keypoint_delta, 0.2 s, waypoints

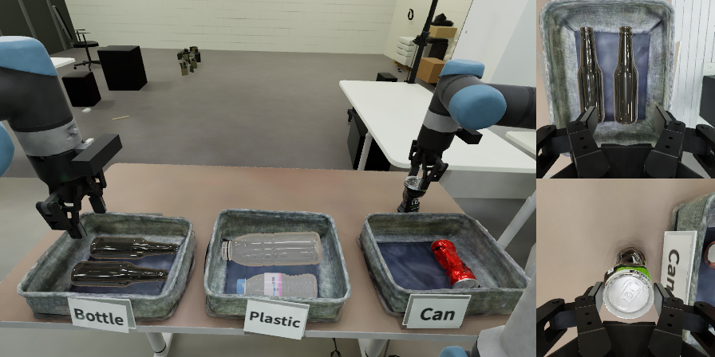R 423 413 617, 0 100 0, 1 0 -100, 51. L -326 359 377, 0 100 0, -1 0 -100, 61. Camera 552, 1 56 83, 100 -2 0

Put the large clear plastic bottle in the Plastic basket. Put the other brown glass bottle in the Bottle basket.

R500437498499500503499499494 L500500500
